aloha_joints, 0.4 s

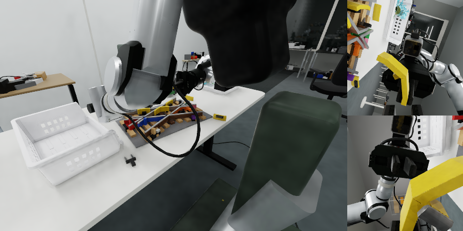R joints -59 -49 101 -80 -27 -53 17, 217 -7 203, -2 100 -7, -6 -7 -100, 9. L joints -16 22 -2 -73 110 83 97, 253 83 196, 9 -99 -8, 28 -6 96, 18. Camera -295 509 447, 62 -62 -48, -70 -71 0
[-0.278, 0.381, -0.041, -1.273, 1.928, 1.444, 1.694, 0.19, -1.036, -0.863, 1.762, -1.394, -0.470, -0.932, 0.294, 0.10]

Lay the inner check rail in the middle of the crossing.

[-0.295, 0.359, -0.043, -1.236, 1.941, 1.456, 1.710, 0.19, -1.009, -0.814, 1.714, -1.300, -0.402, -1.005, 0.330, 0.00]
